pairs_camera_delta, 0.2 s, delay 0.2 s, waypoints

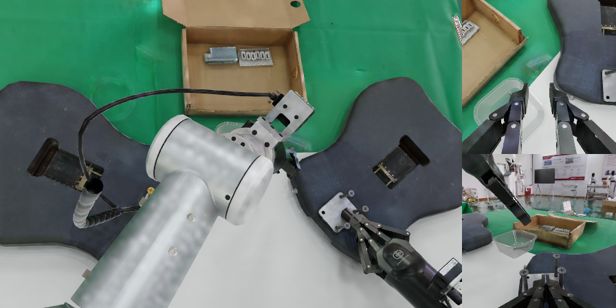R 219 116 895, -61 -62 49, 79 -51 35, 0. L 90 -13 858, 29 -6 95, 70 70 -17, 29. Camera 885, 18 -36 -92

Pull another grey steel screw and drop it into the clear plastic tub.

R: position x=+0 y=+0 z=+0 rotation rx=-0.2 ry=+0.2 rz=-0.1 | L: position x=+101 y=+51 z=-14 rotation rx=+0.4 ry=+0.4 rz=+3.8 grip=+1
